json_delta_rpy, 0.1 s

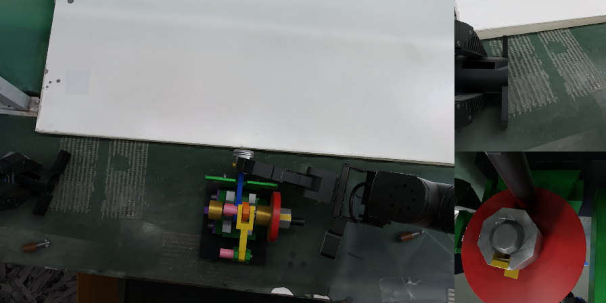R 339 -12 39, 20 95 -24, -8 26 96, 40. L 284 409 7, 41 -37 -84, -83 22 -50, 50. Camera 203 9 893, 18 2 -98, 9 -100 0

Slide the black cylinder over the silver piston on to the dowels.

{"right": {"grip": 0.00}, "left": {"position": {"x": -0.7, "y": -0.4, "z": 7.1}, "grip": 0.08}}
